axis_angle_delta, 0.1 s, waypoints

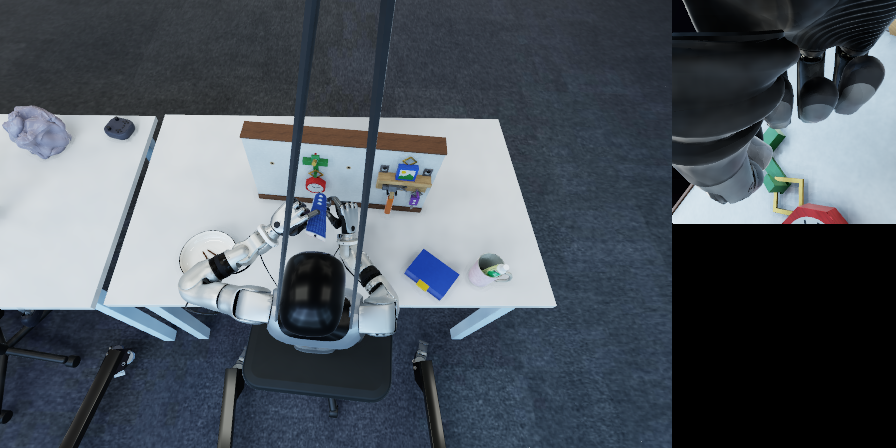R 364 12 169, 35 92 15, 48 -31 82, 16, tips -41 79 126, -38 108 127, -32 75 77, -47 78 73, -57 81 60. L 259 33 264, 37 -77 -51, 28 -43 86, 18, tips 15 82 129, 12 112 129, 14 81 76, 29 84 75, 42 84 66. Camera -196 -47 1057, 48 3 -88, 9 -100 2

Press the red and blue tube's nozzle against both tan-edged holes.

right position: 0.0 0.0 0.0; rotation: 0.76 0.59 -0.28 0.5; gripper: 0.0; thumb: 0.1 -0.2 0.1; index: 0.0 -0.1 0.0; little: 0.0 0.0 0.0
left position: -1.8 -1.3 -2.0; rotation: -0.50 0.86 -0.14 5.5; gripper: 0.0; thumb: 0.0 -0.1 0.0; index: 0.0 0.0 0.0
